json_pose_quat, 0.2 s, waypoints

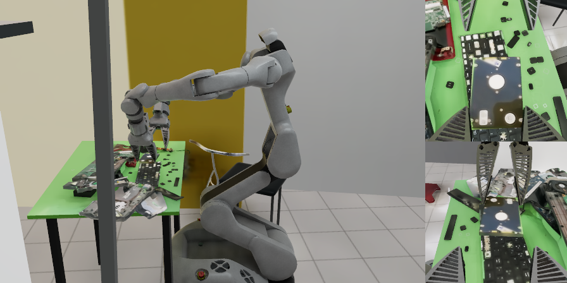R 362 -39 116, 10 79 -61, 99 -11 2, 92. L 389 101 107, -7 -42 -91, -99 15 1, 69. Base. Camera 149 1843 822, -3 -94 -34, -100 3 0
{"right": {"position": [0.362, -0.039, 0.116], "rotation": [0.287, -0.666, -0.601, -0.337], "gripper": 0.092}, "left": {"position": [0.389, 0.101, 0.107], "rotation": [0.167, 0.637, -0.740, 0.139], "gripper": 0.069}, "base": [0.000, 0.000, 0.000]}

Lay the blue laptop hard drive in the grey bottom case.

{"right": {"position": [0.359, -0.067, 0.110], "rotation": [0.250, -0.634, -0.662, -0.310], "gripper": 0.083}, "left": {"position": [0.397, 0.132, 0.107], "rotation": [0.155, 0.678, -0.703, 0.150], "gripper": 0.058}}
